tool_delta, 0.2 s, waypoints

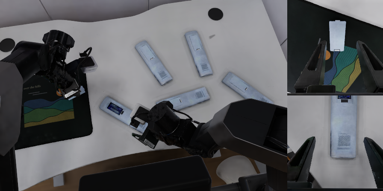R -6 722 151, -57 76 32, 50 1 87, 70. L -223 723 272, 9 99 7, 49 1 -87, 42. Camera 778, 0 95 32, 100 0 0

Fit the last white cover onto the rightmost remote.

R500500500500500500501 L496496503500500501499
